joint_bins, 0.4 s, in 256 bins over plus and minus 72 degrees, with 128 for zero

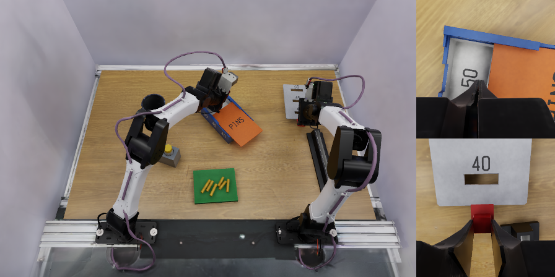R joints -7 103 67 -19 -1 -3, 421 -346 58, 57 -3 -82, -6 -100 0, 22. L joints -32 133 107 -19 8 7, 494 -23 63, 52 -48 -71, -67 -74 1, 0. Camera -172 17 979, 49 1 -87, 0 -100 -1

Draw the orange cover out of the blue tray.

128 122 141 107 128 128 1 121 119 135 117 114 139 39
